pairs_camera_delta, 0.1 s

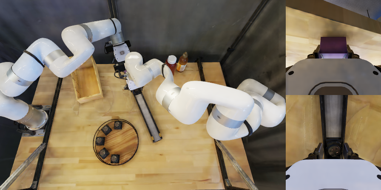R -36 -33 934, 1 43 90, -93 34 -15, 48. L -107 -174 1040, 25 88 40, 93 -34 16, 54. Camera 890, -1 -43 -90

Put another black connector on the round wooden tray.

R: position x=+0 y=+0 z=+0 rotation rx=+0.1 ry=-0.1 rz=+0.0 grip=-3 | L: position x=+0 y=+0 z=+0 rotation rx=+0.1 ry=-0.1 rz=+0.0 grip=-42
